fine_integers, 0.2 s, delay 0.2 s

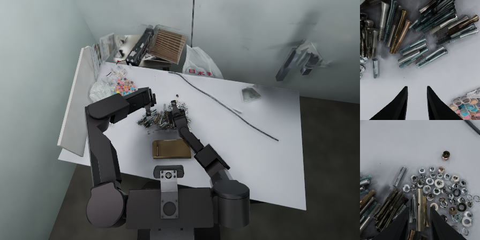R 537 -2 58, 71 22 -67, 28 -96 -1, 27. L 570 150 90, 8 2 -100, -13 99 0, 25. Camera -5 -43 1144, 41 1 -91, -3 -100 -2
53736,-199,5823,-27331,-3826,-12117,2747,56966,14970,8970,-2033,30498,150,2453

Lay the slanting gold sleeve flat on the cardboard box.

53564,-276,5453,-27476,-4041,-12043,2690,56972,14964,8960,-2059,30497,147,2390
